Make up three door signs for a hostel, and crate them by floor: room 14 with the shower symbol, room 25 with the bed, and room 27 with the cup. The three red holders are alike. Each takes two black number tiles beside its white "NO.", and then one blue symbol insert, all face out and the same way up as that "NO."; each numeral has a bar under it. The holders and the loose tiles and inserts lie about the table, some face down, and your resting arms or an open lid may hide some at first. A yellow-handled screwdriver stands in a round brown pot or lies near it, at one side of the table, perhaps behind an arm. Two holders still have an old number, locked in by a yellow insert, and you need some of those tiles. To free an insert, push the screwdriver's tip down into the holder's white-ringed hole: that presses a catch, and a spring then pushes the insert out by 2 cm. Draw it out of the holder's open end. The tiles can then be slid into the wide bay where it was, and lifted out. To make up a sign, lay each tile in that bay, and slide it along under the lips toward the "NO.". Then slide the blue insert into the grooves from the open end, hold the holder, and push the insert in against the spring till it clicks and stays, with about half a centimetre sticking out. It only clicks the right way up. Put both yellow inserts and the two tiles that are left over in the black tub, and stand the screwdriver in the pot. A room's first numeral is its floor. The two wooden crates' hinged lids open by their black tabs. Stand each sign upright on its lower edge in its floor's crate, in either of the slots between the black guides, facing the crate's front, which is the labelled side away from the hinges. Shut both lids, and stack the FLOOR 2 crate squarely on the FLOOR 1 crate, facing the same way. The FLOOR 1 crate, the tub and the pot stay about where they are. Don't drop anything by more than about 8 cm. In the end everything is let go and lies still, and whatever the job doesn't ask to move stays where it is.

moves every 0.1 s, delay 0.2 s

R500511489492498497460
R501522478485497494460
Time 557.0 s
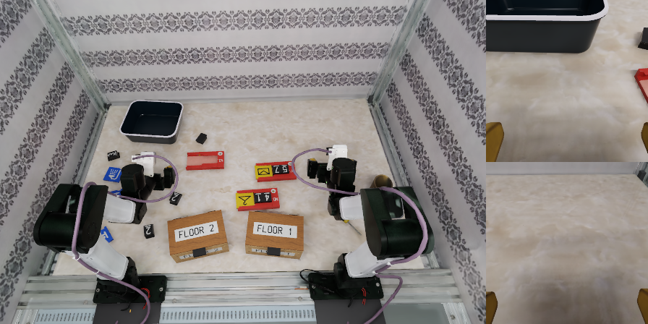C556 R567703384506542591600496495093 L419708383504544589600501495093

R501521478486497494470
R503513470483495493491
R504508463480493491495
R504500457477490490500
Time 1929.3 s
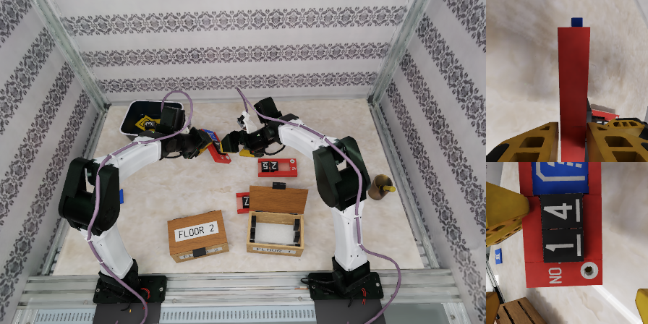C556 R483696386422562504559572536091 L466694395553570548567431528016

R487504504
R491501504
R492501503
R492502502501500501500
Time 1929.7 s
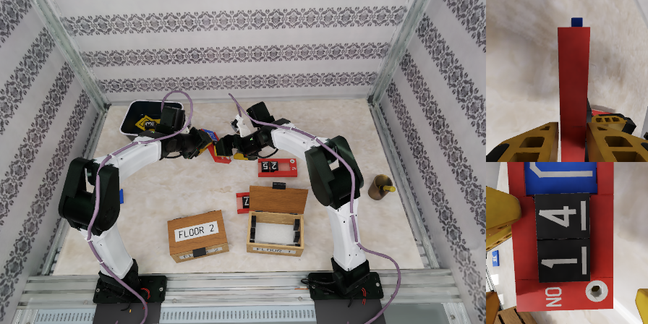C556 R479699386422562503559572536091 L466694395553570548567431528016

R491503501
R491505500
R491503501500499501500
R493500501
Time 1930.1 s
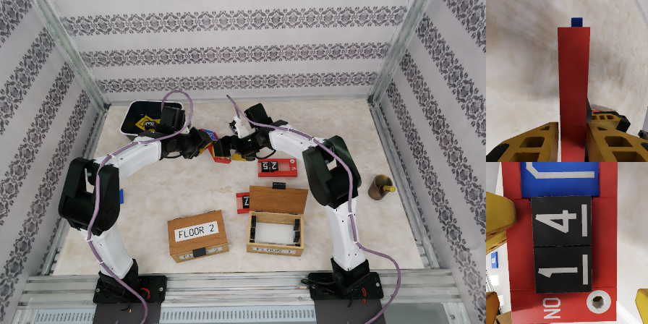C556 R477701386422562503559572536091 L466694395553570548567431528016

R495498502
R496494503
R496492503
R496492503
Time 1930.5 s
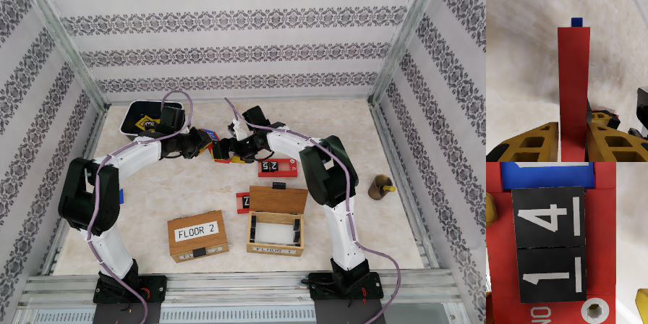C556 R477703385422563502559572536091 L466694395553570548567431528016

R496493503
R496493503
R496493503
R497494502
R499497501
hold
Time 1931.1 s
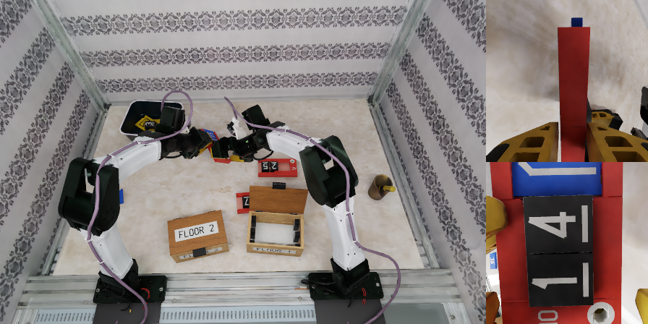C556 R476701386421562503558572537091 L466694395553570548567431528016

hold
hold
R500500499500500500469
R500500499500500500469
R500500499500500500484
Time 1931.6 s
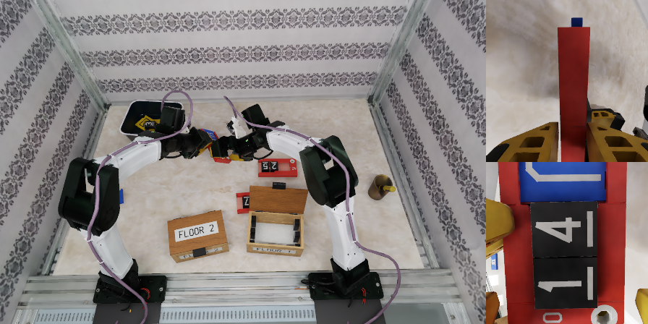C556 R476701386421561503558572537076 L466694395553570548567431528016

R501501499500500500490
R501501499500500500490
R500500499500500500490
R500501499
R500501499
R501501499 L500500500500500500522
R501501499 L501500500500500500522
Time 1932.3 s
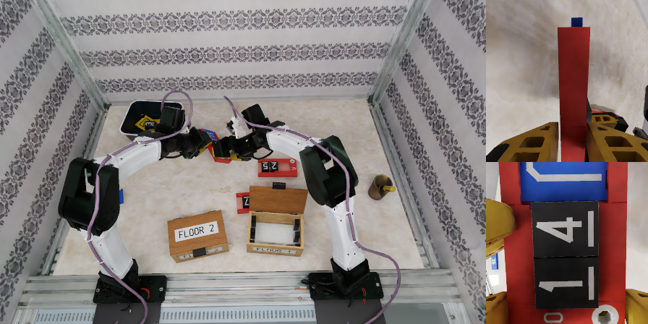C556 R476701386421561503558573537070 L466694395553570548567431528016

R500500499 L500500500499500500515
L500504500
L499505500
L499506499
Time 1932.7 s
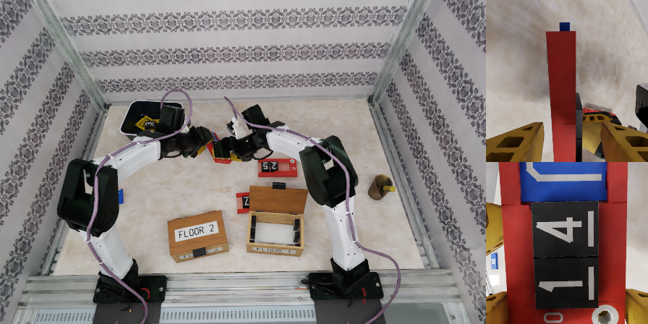C556 R476701386421562503558573536070 L467692395553569549566430526036

L493504492496500502500
L487501486495500502500
L481492480495500502500
L478485478496500502500
L477485477497500502500
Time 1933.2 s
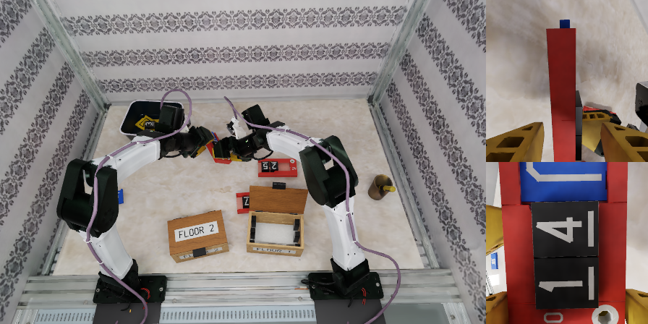C556 R476701386421562503558573536070 L466691394553570548566430527036

L483495479496500503500
L485502483495499503508
L486507486495499503508
L485508489496498503500
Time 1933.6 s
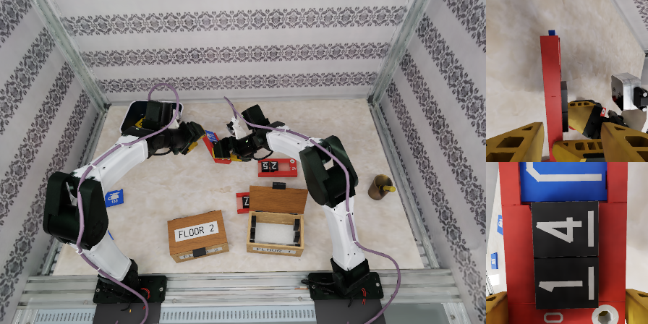C556 R476701386421562503558573536070 L461681391553568551566429525040

L490510491497499502500
L496514492497499502500
L499519493496500502500
L501522494496500502500
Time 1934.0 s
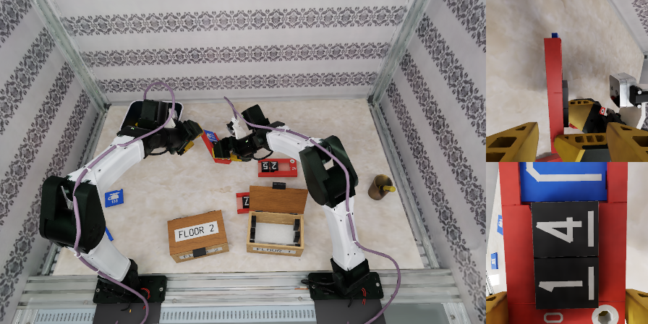C556 R476701386421562503558573536070 L459680391552568552566429526044

L502522497496500502500
L501522497496500502500
L501522497496500502500
L501522496495500502500
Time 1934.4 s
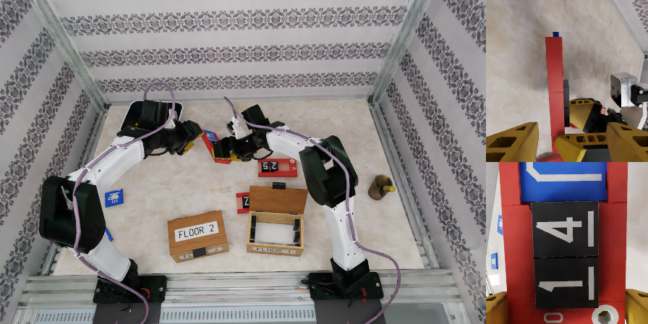C556 R476701386421561503558573537070 L459680391552567552566429526044

L501522496495500502500
L500523496495500502500
L500523496495500502500
L500522496495500502500
L500517497496500502500
L500507499
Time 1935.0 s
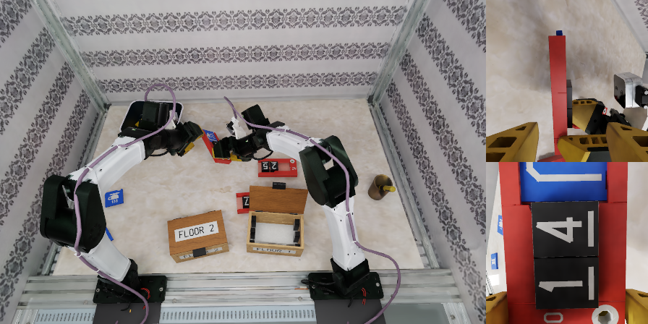C556 R476701386421561503558573537070 L459683390552569551566430527044

hold
hold
hold
L504503505501499500500
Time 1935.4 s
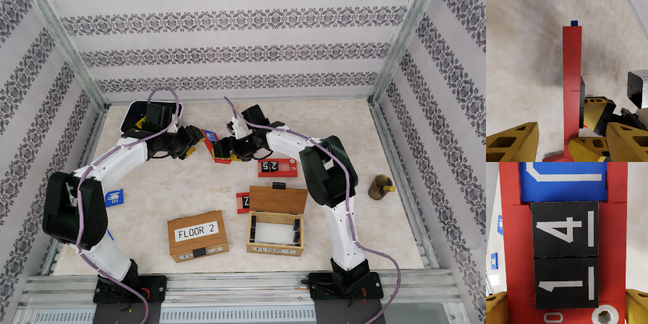C556 R476701386421561503558573537070 L460686390552570549567431528044

L509506510502500499500
L513511512
L512513512
L510510510500499498500
L507506509
L505503508
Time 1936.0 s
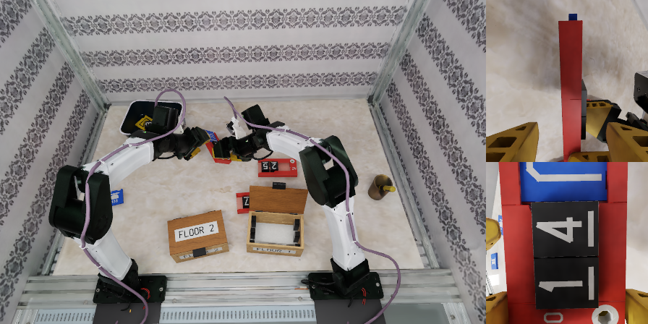C556 R476701386421561503558573537070 L464691392553570547567431526044

L504503507
L505503507
L505504507500499499500
L505506506
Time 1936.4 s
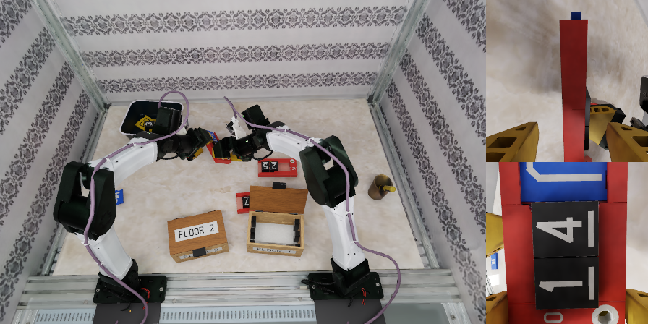C556 R476701386421561503558573537070 L465692393554570547567431527044

L504504506499498500500
L502500506
L502497505
L501495506
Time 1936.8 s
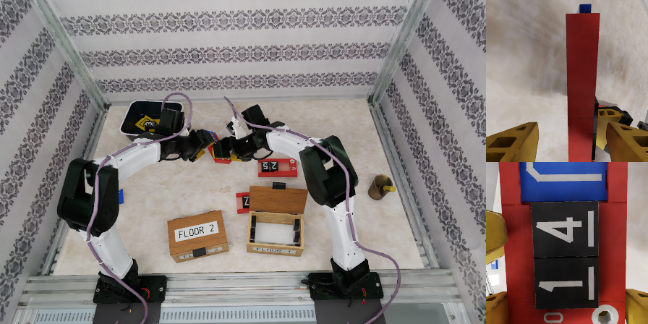C556 R476701386421561503558573537070 L467696393554571546567431527044

L500494506
L501494506
L501494506
L501494505
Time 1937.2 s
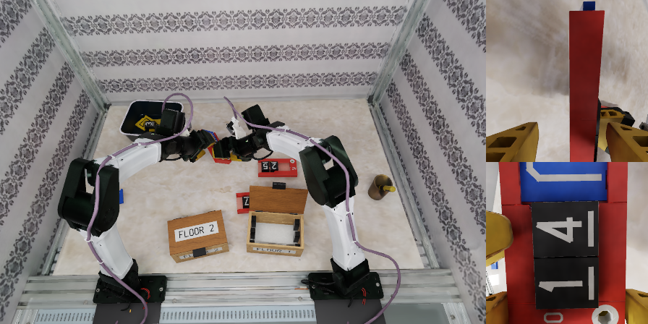C556 R476701386421561503558573537070 L466696393553571546567431528044

L501494504
L501496503
L500498501
hold
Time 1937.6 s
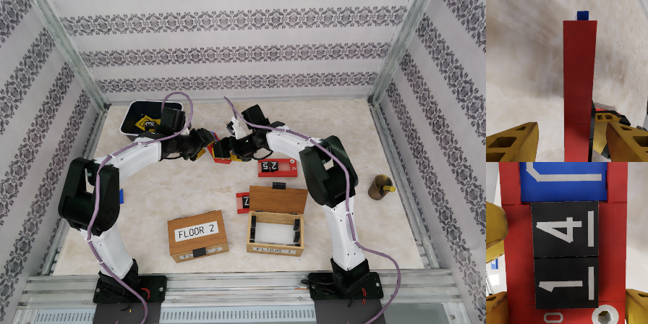C556 R476701386421561503558573537070 L467695394553570547566431528044

hold
hold
L500500500500501500464
L500500500500501500464
L500500500500501500481
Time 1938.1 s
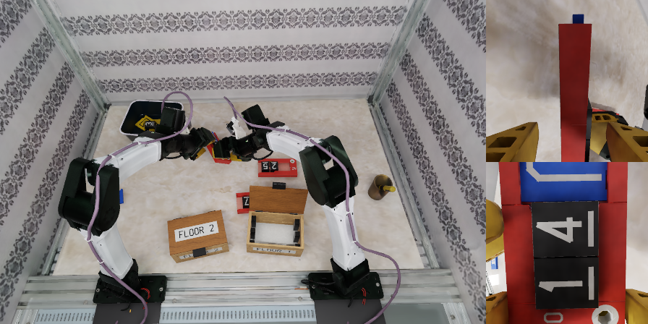C556 R476701386421561503558573537070 L467694395553570548566431528027

L500500500500500500493
L499500500500500500493
L499500500500500500493
hold
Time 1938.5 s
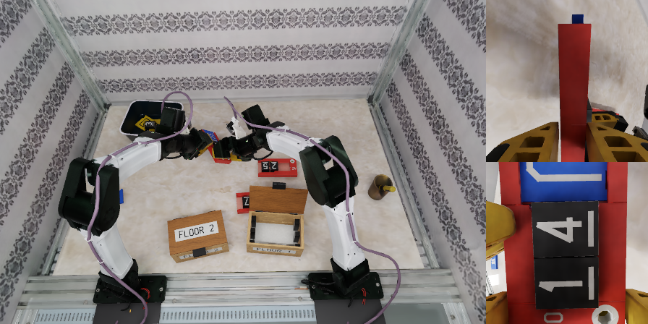C556 R476701386421561503558573537070 L467694395553570548566431528016

hold
R500500500500500500522
R500500500500500500522
R501500500499500499515
R501502498
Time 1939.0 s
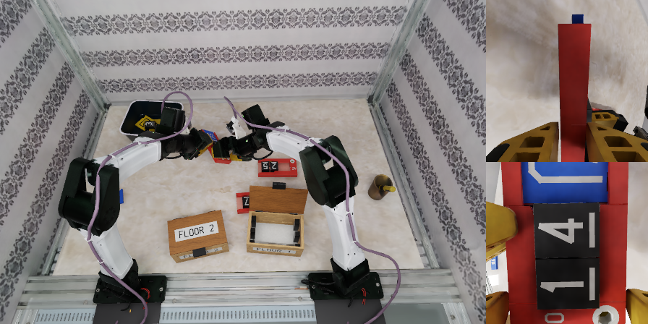C556 R475701387421561504557573538090 L467695395553570547567431528016

R502502498
R502502498
R510498495497500498500
R519495493496499497500
R528487494496499498500
R532482495497500498500
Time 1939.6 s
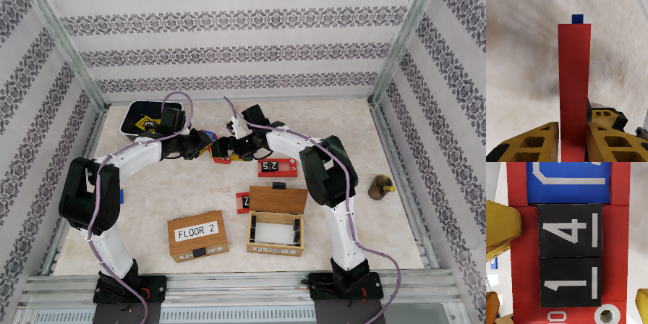C556 R476701385422562502558572538091 L467695395553571547567431529016

R533482496496501499500
R526487495496500500500
R519492494495501500500
R515496496495501500500
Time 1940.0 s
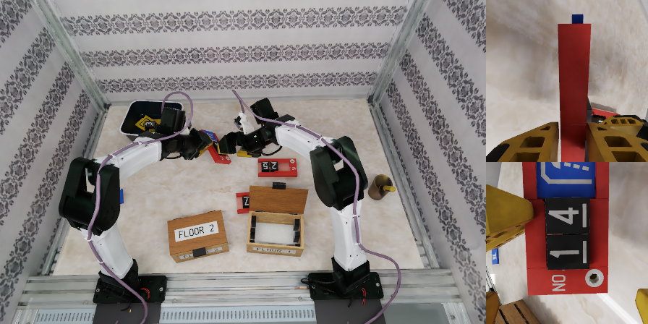C556 R484694386422563505560571538091 L467695395553571547567431529016

R513497497496502500500
R508500497496501500500
R503502496497501500500
R500506495496500500500
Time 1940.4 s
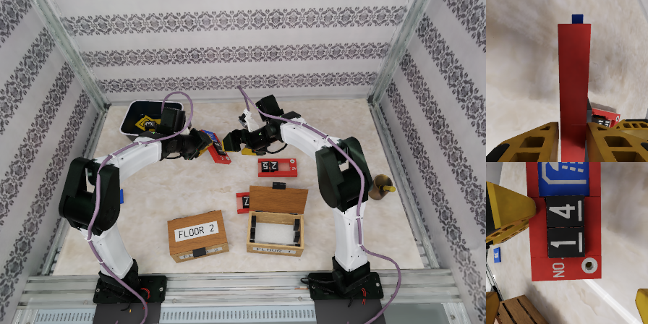C556 R487692386423563505560571537091 L467695395553571547567431529016

R498508496496500500500
R496509496496500500500
R495510496496500500500
R496510496496500500500
R498510498496501500500
R499510499496501500500
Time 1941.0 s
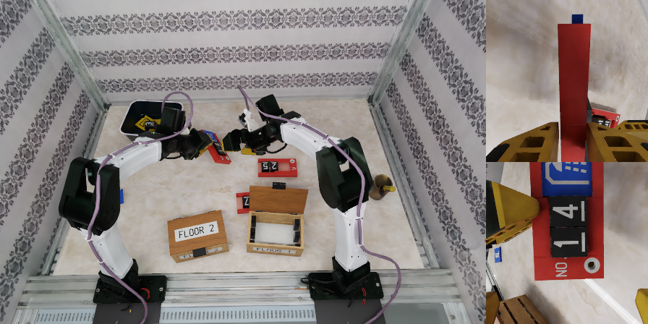C556 R486692386423563504560571538091 L467695395553571547567431529016

R500510499496501500500
R500510499496501500500
R500510499497501500500
R500509499
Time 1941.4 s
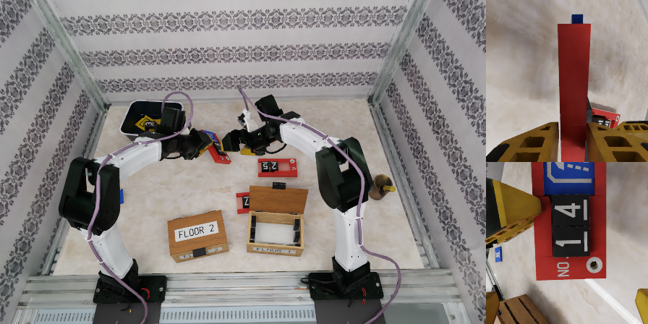C556 R486692385423563504560571537091 L467695395553571547567431529016

R500509499
R499507500
R499506500
R499506500
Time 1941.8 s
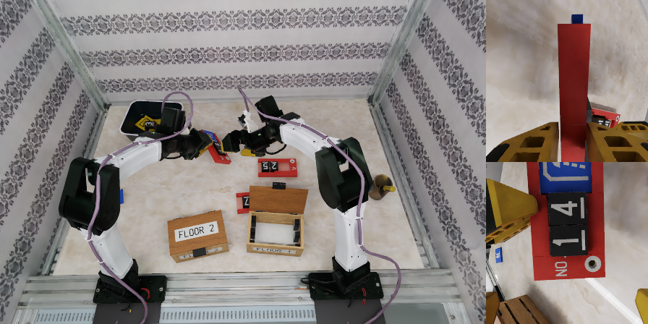C556 R486692385423563504560571536091 L467695395553571547567431529016

R500506499
R500505499
R500503499
hold
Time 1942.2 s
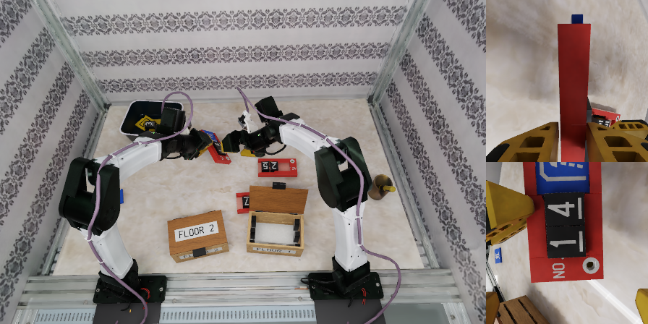C556 R486694385423563504560572535091 L467695395553571547567431528016

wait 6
R493502503501500502500
R485505506503499503500
R481510505502499503500
R480511503
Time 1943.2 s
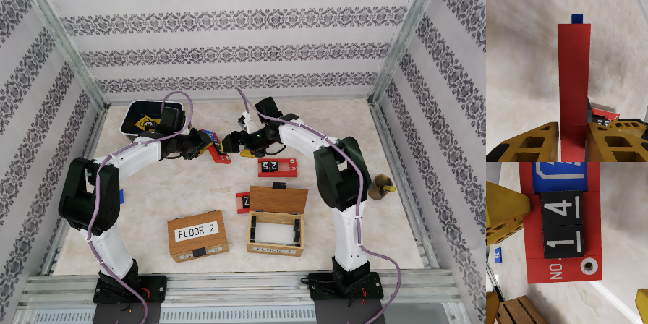C556 R485695386422562504559572536091 L467695395553570548567431528016

R483508502
R487504503
R492500504
R494502504501500500500
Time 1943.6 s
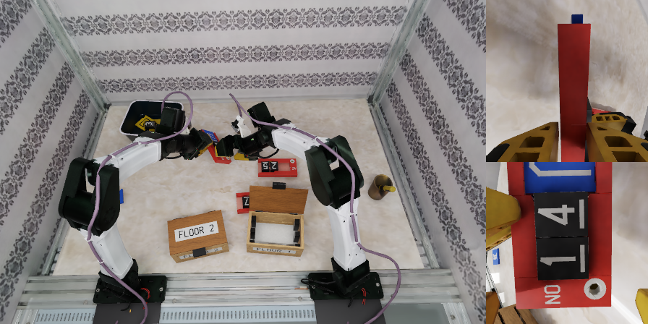C556 R480699385421562502558573537091 L467694395553570548567431528016

R494504503
R493505502
R491503502
R491499503
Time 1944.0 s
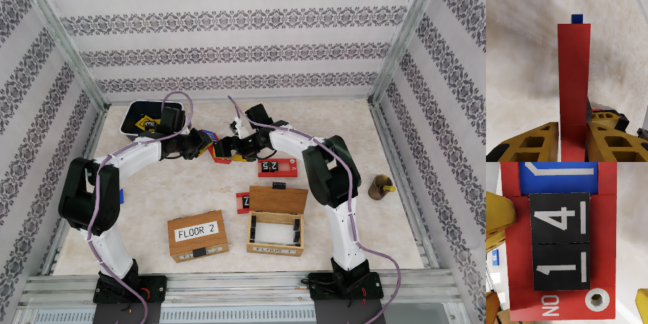C556 R478702385421562501558573536091 L467694395553570548566431528016

R494498504
R497498505
R499498506
R499498505
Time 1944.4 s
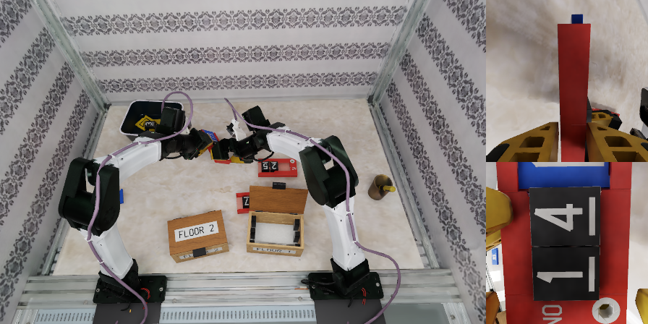C556 R476702385421561501557573537091 L467694395553570548566431528016

R499499505
R499498505
R499498505
R499498504
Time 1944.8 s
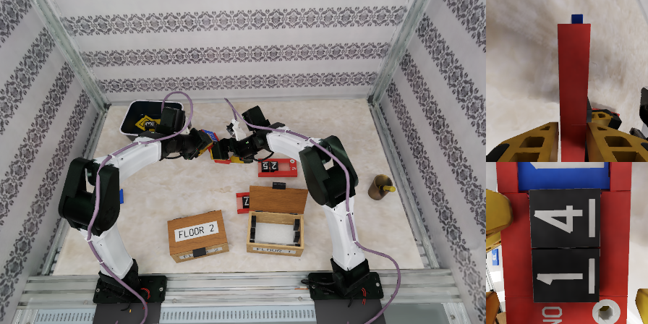C556 R476702385421561501557574537091 L467694395553570548566431528016

R499497504
R499496504
R499497503
R500498501
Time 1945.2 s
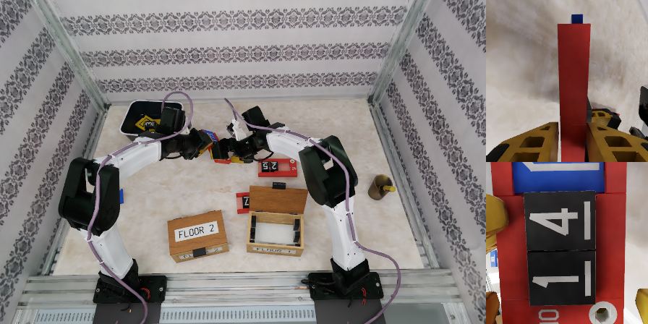C556 R476702385421561502558573537091 L467694395553570548566431528016

hold
hold
hold
R500500499499500500469
R500500499499500500469
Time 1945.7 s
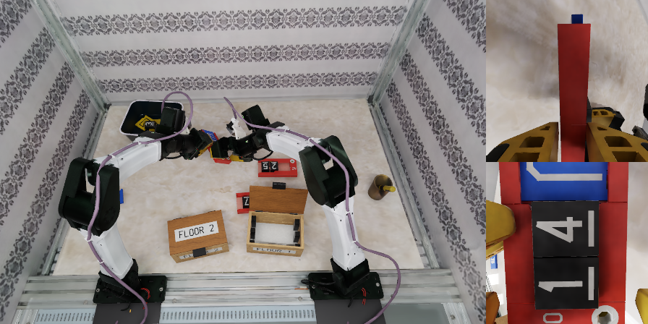C556 R476701386421561503558573537091 L467694395553570548566431528016

R500500499499500500484
R500500499499500500490
R500500499499500500490
R500500499499500500490
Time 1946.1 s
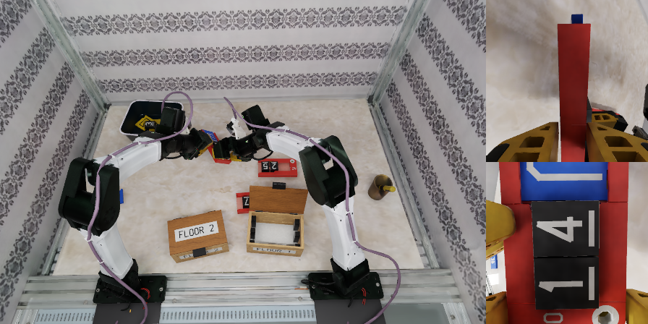C556 R476701386421561503558573537070 L467694395553570548566431528016

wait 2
L500501500500500500522
L500501500500500500522
L500501500500500500515
R500497500 L499503501
R499495501 L499504501
